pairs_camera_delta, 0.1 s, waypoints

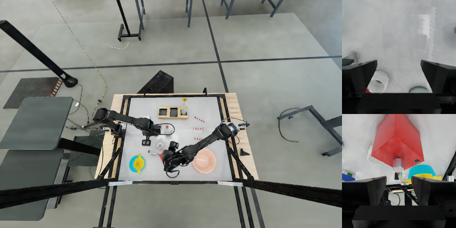R -35 288 845, -58 20 79, -23 89 -40, 43. L -176 175 962, -5 48 87, 3 -87 48, 78. Camera 1026, -3 -42 -91

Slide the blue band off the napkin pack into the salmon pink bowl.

R: position x=+0 y=+0 z=+0 rotation rx=-0.1 ry=+0.4 rz=-0.2 grip=+1 | L: position x=-3 y=-13 z=+9 rotation rx=+4.6 ry=-7.1 rz=-13.3 grip=+1
